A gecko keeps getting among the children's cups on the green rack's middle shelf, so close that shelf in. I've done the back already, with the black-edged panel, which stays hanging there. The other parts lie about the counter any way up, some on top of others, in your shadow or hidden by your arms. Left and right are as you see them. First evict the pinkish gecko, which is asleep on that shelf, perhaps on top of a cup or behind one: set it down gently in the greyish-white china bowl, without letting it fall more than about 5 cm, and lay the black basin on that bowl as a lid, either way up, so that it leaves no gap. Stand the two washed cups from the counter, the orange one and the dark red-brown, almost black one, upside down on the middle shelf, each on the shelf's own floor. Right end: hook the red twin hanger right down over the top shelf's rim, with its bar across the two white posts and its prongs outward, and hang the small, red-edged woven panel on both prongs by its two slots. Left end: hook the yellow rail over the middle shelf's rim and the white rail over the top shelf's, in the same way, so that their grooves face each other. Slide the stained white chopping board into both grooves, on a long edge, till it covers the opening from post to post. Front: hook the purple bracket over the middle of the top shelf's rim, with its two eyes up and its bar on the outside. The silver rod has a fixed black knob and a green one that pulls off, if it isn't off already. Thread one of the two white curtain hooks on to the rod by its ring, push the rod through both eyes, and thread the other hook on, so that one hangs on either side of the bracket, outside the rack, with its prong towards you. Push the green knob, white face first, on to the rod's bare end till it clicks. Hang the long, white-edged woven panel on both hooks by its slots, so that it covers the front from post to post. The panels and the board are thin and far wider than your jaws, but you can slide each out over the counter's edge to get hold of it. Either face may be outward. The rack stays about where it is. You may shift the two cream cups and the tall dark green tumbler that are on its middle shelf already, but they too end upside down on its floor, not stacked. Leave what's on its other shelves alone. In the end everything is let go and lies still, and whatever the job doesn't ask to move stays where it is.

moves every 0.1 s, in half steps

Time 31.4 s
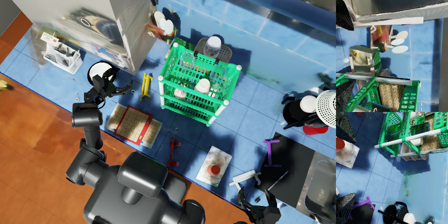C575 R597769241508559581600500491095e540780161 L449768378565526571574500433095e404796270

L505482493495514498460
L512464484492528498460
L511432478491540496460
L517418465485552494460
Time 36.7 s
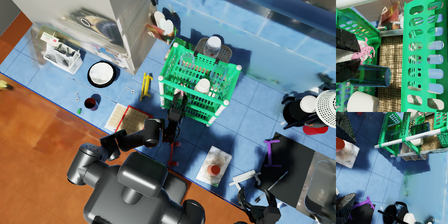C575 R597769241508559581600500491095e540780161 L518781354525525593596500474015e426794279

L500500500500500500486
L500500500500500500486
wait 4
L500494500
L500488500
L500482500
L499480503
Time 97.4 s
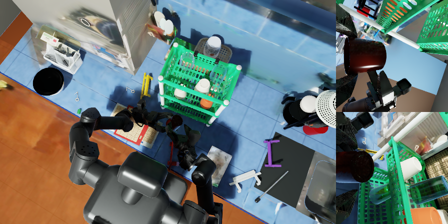C575 R510799320481551584590544494085e545791192 L510805315588463470456462419073e397776305

R496502518
R497498506
R499496503
hold
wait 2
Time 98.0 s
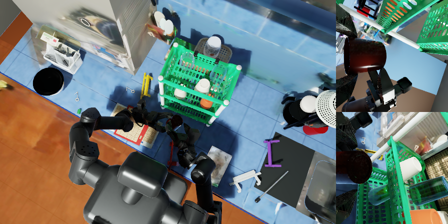C575 R510799322481550584590544494085e545791194 L510805315588463470456462419073e397776305

R500498500500500500460
R500498500500500500460
R501500502500500500460
R501500502499500498460
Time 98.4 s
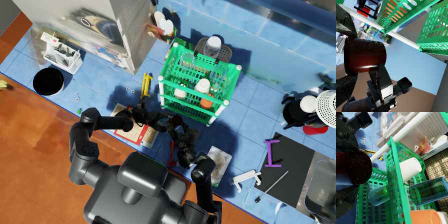C575 R509799322480551584590544495068e545791194 L510805315588463470456462418073e397776305

R501500502499500498460
R502500499500500500460
hold
hold
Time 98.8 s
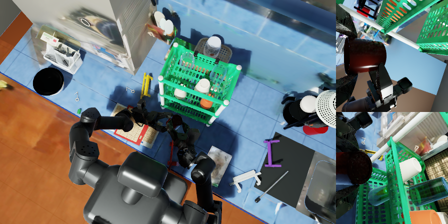C575 R509799322480551584590544495068e545791194 L510805316588463470456462418073e397776305

hold
hold
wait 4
L499500498500500500515
L500500500500500500515
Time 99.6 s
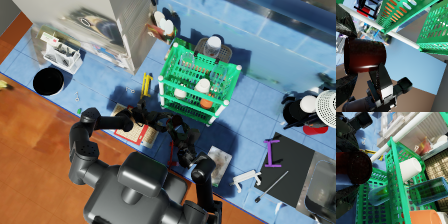C575 R510799322480551584590544495068e545791194 L511805315588463470456462418073e397776305

L500500500500500500514
L500502500500500500507
hold
hold
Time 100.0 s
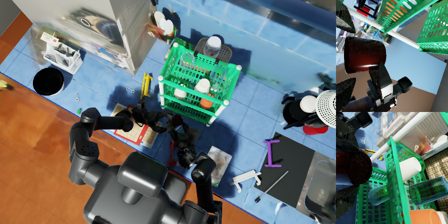C575 R510799322481551584590544495068e545791194 L510804315588463470456462419088e397776305

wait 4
L482506508
L464514513
L452522520
L452522520
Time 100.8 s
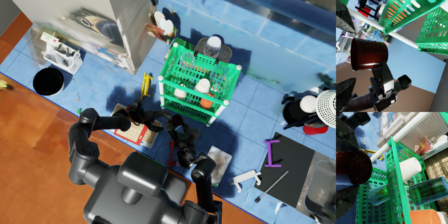C575 R510799322480551584590544495068e545791194 L503807317588463469455462419088e395776304

L455518518
L461516517
L478510510
L494504506
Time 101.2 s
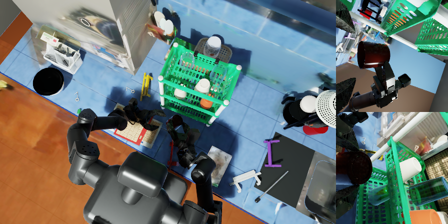C575 R510799322480551584590544495068e545791194 L497810319588463470456462419088e393776303

hold
hold
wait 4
R510480501503508489490 L488508523493490508460
R520462503505516479490 L476516543488480516460
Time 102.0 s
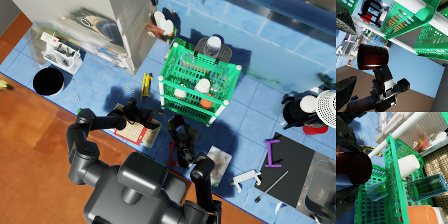C575 R512799322485552584591540491068e545792194 L497810322589464473459460418083e392776303

R523432505509522467490 L457530563482472526460
R532414508512526459490 L451536573476468531467
R528402510513526458490 L447536577474466535481
R531402510513528458490 L449534574474466535489
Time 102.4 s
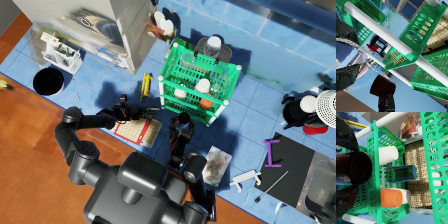C575 R520785322517547587595515474068e540794204 L488818338599483500490441420036e379767303

R519420510512520468490 L450530571475466534500e440450490
R509440509511512478490 L451528573477466533500e449450490
R506470503505506488490 L451528573474466532500
R497486504 L455528571474468532500
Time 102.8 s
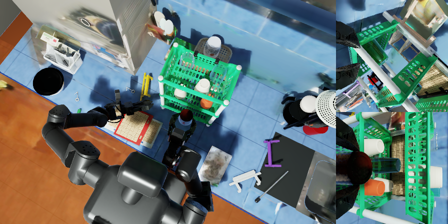C575 R523774323534538586593500463068e537794214 L477826353596512527527429435033e368756302

R499494503 L457522574474468532500
R501496502 L458520576474468532500
L458520576474470532500
L458518578473470533500
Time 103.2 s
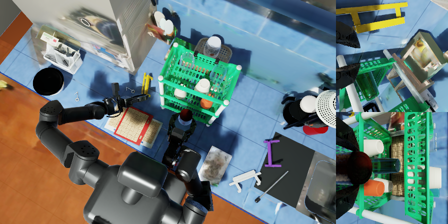C575 R523774323534538586593500464068e537794214 L465834370577546544562430465033e364747303

L458518581472472532500
L460516581471472530500
L467512569479478523500
L482502551485488515500
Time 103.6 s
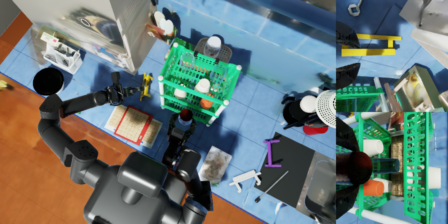C575 R523774323534538586593500464068e537794214 L457839384557569545579440490033e367746307

L489502526493494508500
L501494513e504510498
Le500510496
L500504496
